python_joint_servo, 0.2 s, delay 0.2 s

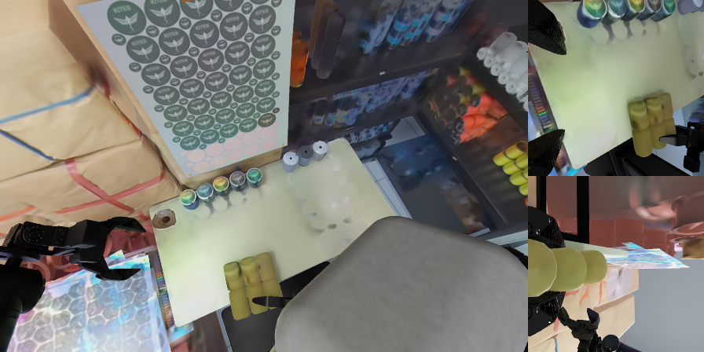R joints 30 -12 24 -90 118 -27 -42, 156 100 28, 45 89 1, 0 -1 100, 50. L joints -46 71 -56 -85 19 -14 -84, 385 321 163, -20 -54 -82, -94 35 0, 92. Camera 161 70 866, 39 -17 -91, -40 -92 0
right.servo_j([0.516, -0.205, 0.419, -1.570, 2.051, -0.477, -0.728])
right.gripper.move(0.050)
left.servo_j([-0.811, 1.247, -0.980, -1.475, 0.337, -0.247, -1.461])
left.gripper.move(0.092)

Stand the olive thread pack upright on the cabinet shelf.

right.servo_j([0.531, -0.211, 0.414, -1.609, 2.037, -0.491, -0.695])
right.gripper.move(0.009)
